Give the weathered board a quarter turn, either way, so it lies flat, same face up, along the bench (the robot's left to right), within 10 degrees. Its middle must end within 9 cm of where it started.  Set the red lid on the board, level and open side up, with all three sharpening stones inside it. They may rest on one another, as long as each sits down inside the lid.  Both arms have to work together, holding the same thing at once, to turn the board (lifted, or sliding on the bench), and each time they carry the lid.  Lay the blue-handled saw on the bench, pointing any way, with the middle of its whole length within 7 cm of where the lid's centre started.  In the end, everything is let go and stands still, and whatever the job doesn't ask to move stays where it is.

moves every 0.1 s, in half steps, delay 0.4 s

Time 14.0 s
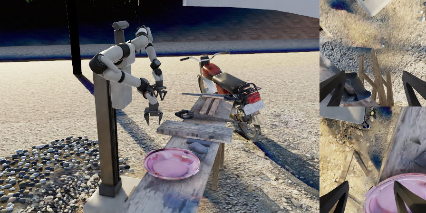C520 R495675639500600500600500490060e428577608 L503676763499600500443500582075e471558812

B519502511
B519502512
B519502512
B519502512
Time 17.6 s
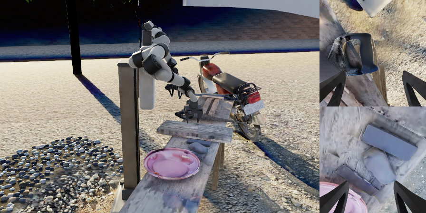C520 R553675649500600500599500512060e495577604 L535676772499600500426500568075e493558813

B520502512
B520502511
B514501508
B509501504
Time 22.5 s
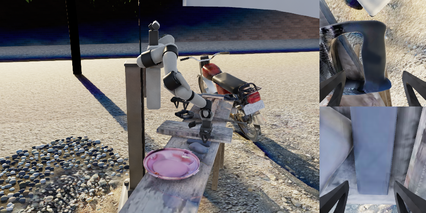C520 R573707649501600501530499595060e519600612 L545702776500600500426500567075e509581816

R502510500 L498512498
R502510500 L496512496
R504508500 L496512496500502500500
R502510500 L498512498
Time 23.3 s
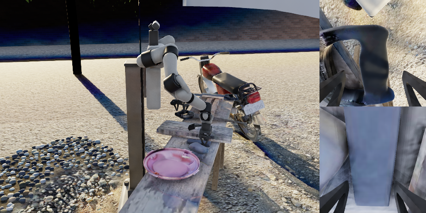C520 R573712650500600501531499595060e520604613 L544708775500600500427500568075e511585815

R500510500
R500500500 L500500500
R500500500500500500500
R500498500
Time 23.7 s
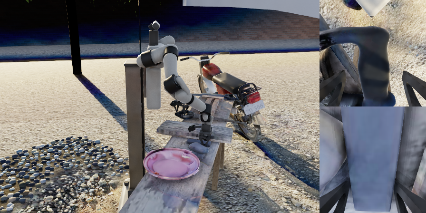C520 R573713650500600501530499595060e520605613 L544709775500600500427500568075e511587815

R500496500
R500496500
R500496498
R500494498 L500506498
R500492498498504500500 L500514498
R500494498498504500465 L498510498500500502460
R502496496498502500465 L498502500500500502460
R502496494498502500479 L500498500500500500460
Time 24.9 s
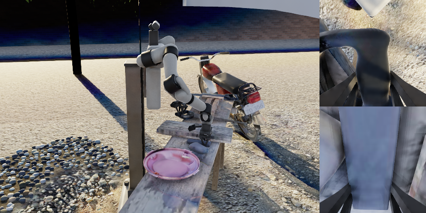C520 R573713650500600501531499595046e520605613 L544711775500600500427500569039e512588815

R500468496 L498490500500498500490
R498438496 L498480500500496500490
R504422492 L500474502
R508446490 L506478502500496500490
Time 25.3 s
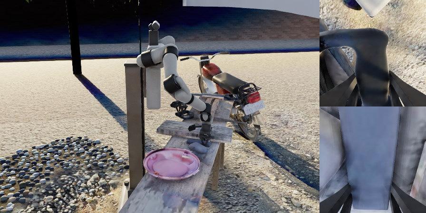C520 R573712649501600500532500595046e519604613 L544711775500600500427500569037e512588815

R490464468 L508476502500494498490
R472470452 L512468504500494498490
R466466438498502500490 L512464506500492498490
R478478462 L510476506
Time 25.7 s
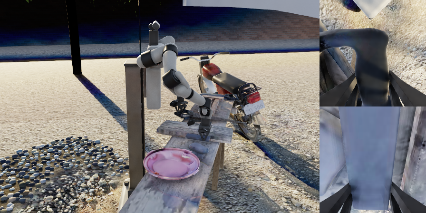C520 R573701649501600501532499595046e517595610 L542709775497600499426498567037e511586815

R478490464 L510482506502494498490
R470496456504502500490 L510482508502490498490
R458500436 L514478510500488498490
R464502450 L514482510500490496490
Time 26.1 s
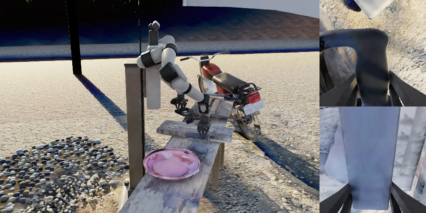C520 R568696640501600499533501594046e514587607 L543705776498600499423499564037e510583816

R464504456500502502490 L518484510500490496490
R462502446 L520486508500488496490
R456502434 L522486512500488494490
R466502448 L520486508500492494490
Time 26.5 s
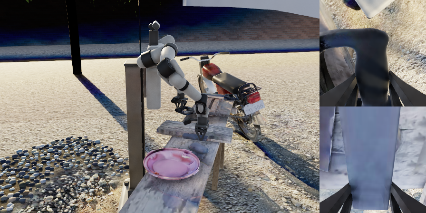C520 R564695631502600500534499594046e511581606 L543703777497600499419497559037e509581816

R466502452498502502490 L520488508500492494490
R464502446 L522490510500488496490
R456502436500502502490 L524490514500486496490
R466502448 L518492514502490496490
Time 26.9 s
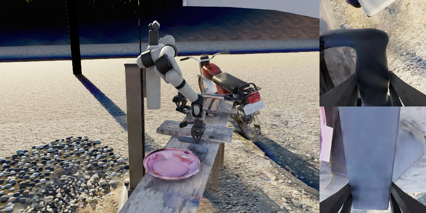C520 R556695619502600500535500594046e508576605 L544702779497600500415497552037e509580816

R466500452 L516494516502492496490
R462500448502502500490 L516494518502488496490
R456502434 L520494520502486496490
R464502446 L516494518502490496490
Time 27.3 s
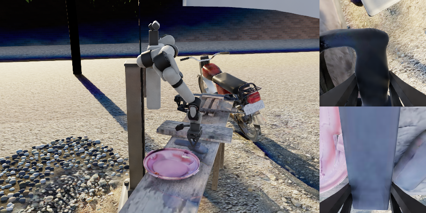C520 R550695609501600499537501593046e506573605 L546701780497600499411498545037e509579816

R468500454 L514496518502492496490
R466500450502502500490 L514496518500488496490
R456502432 L518496522502486496490
R464500446 L514494520502490496490
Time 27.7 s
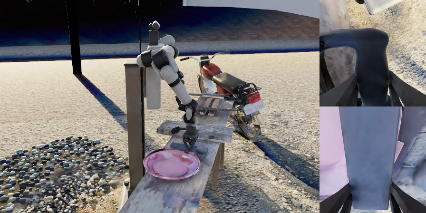C520 R543695598501600499538500593046e505571605 L547701782497600499408498539037e509579816

R468500454 L514498518502490496490
R464500450500502500490 L514500518502488496490
R454502434 L516502522502486496490
R466500450 L516500512500492496490
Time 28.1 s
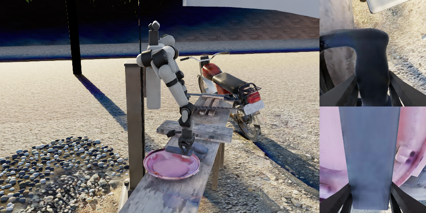C520 R536695588500600500539500592046e504571605 L549701784497600498405498532037e509579816

R470514456 L514506512502492498490
R470526450502500500490 L516514510500490498490
R466530448 L516516510500490496490
R472550478 L512518506500496496490
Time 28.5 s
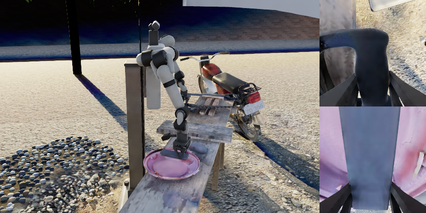C520 R530696580500600500540500591046e504572605 L550702787497600499403498525037e509580816

R490570500 L510522502
R500560512504500498490 L508518500
R494540512 L504516498
R494522500 L500518498
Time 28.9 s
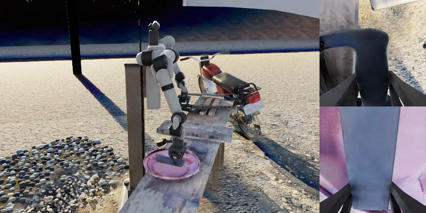C520 R524700569499600499541501591046e505580605 L551705789498600499402498520037e510582816

R500510494498500500517 L498514498500500500529
R500504500500500500517 L496506498500500500529
R498502502500500500514 L496502498500500500526
L498500500500500500507
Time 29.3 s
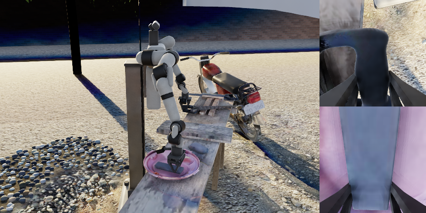C520 R523710570500600501541500591046e505588605 L553708789500600499402500520037e511585816

hold
hold
hold
R500454500 L500460498
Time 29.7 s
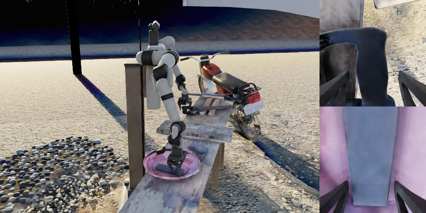C520 R524710570500600500541500591061e505588605 L553709789500600499402500520065e511586816

R500406500 L500418498
R518384510498504498500 L488406484496492500500
R530392526496510500500 L476418474494482502500
R540436554500512500507 L462456456490480502500
R536476562502512500508 L464486452490482500500
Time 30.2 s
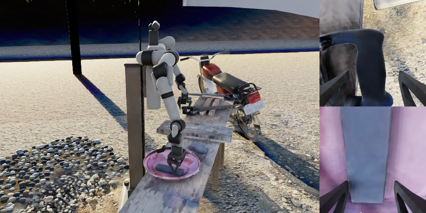C520 R523703573500600502541498591061e505581605 L552703787499600497402500520065e510582816

R532494566502512500505 L466498454490482502500
R518496546502508502500 L472500466492488502500
R526492544500508500505 L474500466492488500506
R530494550500512500505 L468500456492484500506
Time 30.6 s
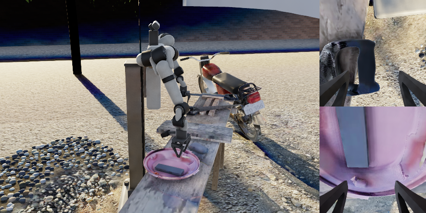C520 R531689579502600499548500588067e503566606 L547692780501600492400501508065e506573816

R538496572504512498500 L458502444488482502500
R528498546502508500500 L472502462492488502500
R526498548502508500506 L474500462492490502500
R532496556500510500506 L470500450488486500500
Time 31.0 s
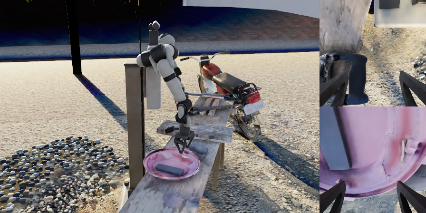C520 R536688590500600499554500584071e502564606 L542693772502599486400501497070e506574816

R540496572502512498500 L458502438486482500500
R528498550502508498500 L472502458492488500500
R526498546502508500505 L474500458492490500505e510512494
R532498556500510500505 L470500452490486498505e512516494
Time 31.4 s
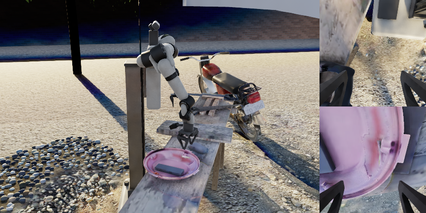C520 R542688600500600499560501580075e502564607 L536693764503598480401501488071e506576816

R542496572502512498500 L472502446488484496500
R528498556504508498500 L494500464492488494500
R524498548502508500506 L474502460490488500500
R528498554500510500506 L468502452488486498500
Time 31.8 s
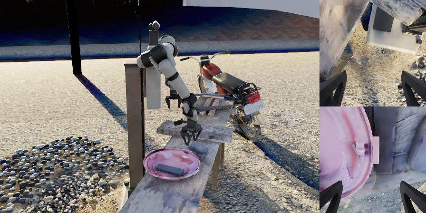C520 R548688609500600498566501575079e503564607 L526694754504596474403498477075e506580816

R536498568504510500500 L462500442486484500500
R528498556504508500500 L470498454490488500500
R520508536 L478498460490490498505
R516514528502504498500 L480498462490490498505
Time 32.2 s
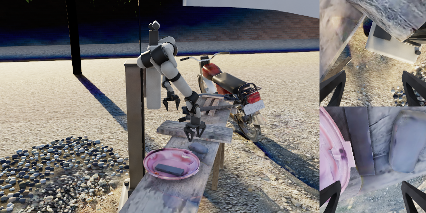C520 R554687619501600498571501570084e504567606 L525695748512595470405502468075e507585816

R512518528 L478500466492492500500
R506516524502504502500 L482500472494494500500
R506514520 L486498476494494500500
R504512516 L488498480496494500500
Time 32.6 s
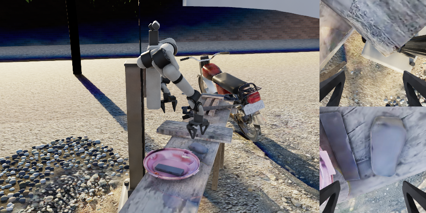C520 R558689628501600499574499567084e506571606 L520695740516593466408501460079e506591815

R506510512500504500500 L488498484496494500500
R506510512 L478500490
R504510514 L476502492498496502500
R502508512 L488498492
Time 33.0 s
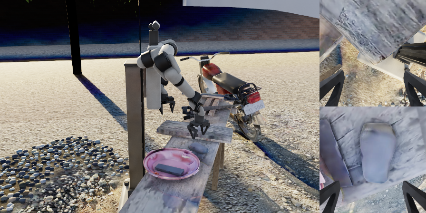C520 R559691632500600500575500566084e507574606 L518695735519591463410501457079e504596815

R502504504 L484500496
L488498500
hold
hold
